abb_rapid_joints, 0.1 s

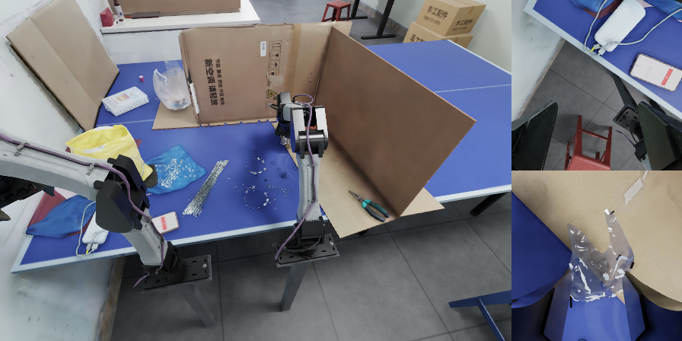R joints -4 126 96 -28 19 26, 515 -289 54, 48 -36 -80, -59 -81 1, 54. L joints 79 89 116 -92 23 39, 97 476 330, 45 31 -84, 57 -82 1, 87. Camera -306 14 793, 66 -12 -75, -18 -98 0
T_ROB_R: MoveAbsJ [-4.1,126.0,96.4,-28.2,18.6,26.0], vmax, fine, tool0;
T_ROB_R: g_MoveTo 54.0;
T_ROB_L: MoveAbsJ [79.4,88.6,115.9,-92.5,22.8,39.3], vmax, fine, tool0;
T_ROB_L: g_MoveTo 87.0;

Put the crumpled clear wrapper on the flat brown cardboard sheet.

T_ROB_R: MoveAbsJ [-9.8,126.3,98.3,-24.8,7.0,10.3], vmax, fine, tool0;
T_ROB_R: g_MoveTo 51.2;
